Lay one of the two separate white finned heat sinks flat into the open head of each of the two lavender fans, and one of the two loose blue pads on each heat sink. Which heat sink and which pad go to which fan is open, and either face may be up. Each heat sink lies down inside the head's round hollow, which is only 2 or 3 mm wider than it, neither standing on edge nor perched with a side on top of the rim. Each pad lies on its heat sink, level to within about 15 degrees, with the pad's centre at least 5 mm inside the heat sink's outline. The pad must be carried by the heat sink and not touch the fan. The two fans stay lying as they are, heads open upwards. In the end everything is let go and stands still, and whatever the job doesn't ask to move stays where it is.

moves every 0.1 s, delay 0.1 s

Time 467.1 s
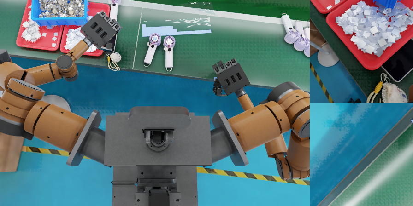C576 R586829373499595530489529405038e642779251 L440809414492599507506493600063e335772343

R500500497
R500500498502501500500
R500500498
Re511500502
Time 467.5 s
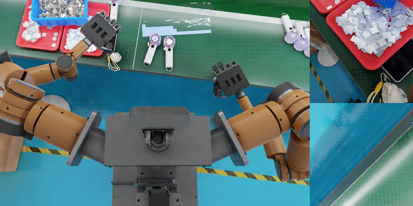C576 R586829372499595532489532406038e641779250 L440809414492599507506493600063e335772343

Re513500503
hold
hold
hold
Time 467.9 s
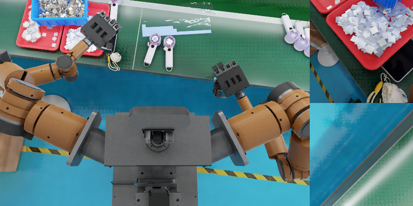C576 R586829372499595532489532406038e643779250 L440809414492599507506493600063e335772343

hold
hold
hold
hold
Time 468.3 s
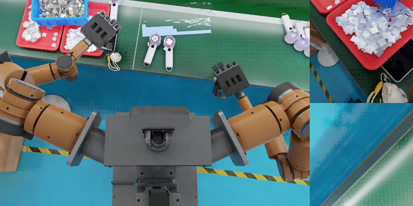C576 R586829372499595532489532406038e641779251 L440809414492599507506493600063e335772343

R498504496507500499500
R495508493514500498500
R497511495514500499500
R499511497514500499500e494515516
R500512500506500500500e504511513
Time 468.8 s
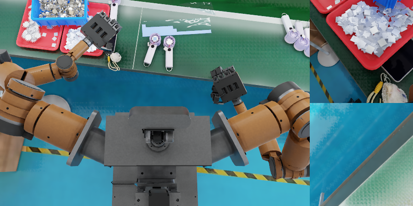C576 R585833369502584554490554416038e636782252 L440809414492599507506493600063e335772343

R499512502498500501500
R501508505496500500500
R501506507494500501500
R500503504496500500500
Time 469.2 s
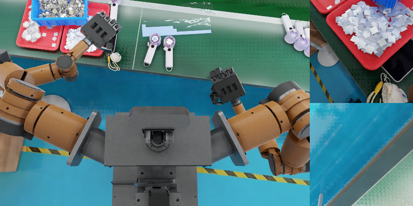C576 R585837371501588548490548413037e637784255 L440809414492599507506493600063e335772343

Re508500501
R500499500499500500492e510499501
R500498500497500501492
hold
